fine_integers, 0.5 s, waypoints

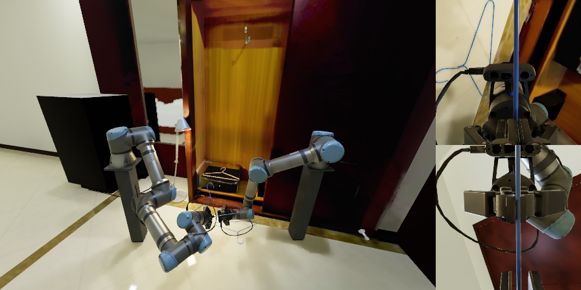R -160 -7 385, -67 41 62, -72 -14 -69, 17. L -166 59 382, 67 -41 -61, 71 14 69, 3. Camera -946 57 1168, 93 -3 -35, -3 -100 2
-16034,-686,38541,-9614,-2503,14194,1656,-16637,5885,38214,16123,15623,2760,338

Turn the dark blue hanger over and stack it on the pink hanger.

-16703,-369,39312,-9603,-2524,14200,1709,-16632,5877,38219,16103,15617,2759,19
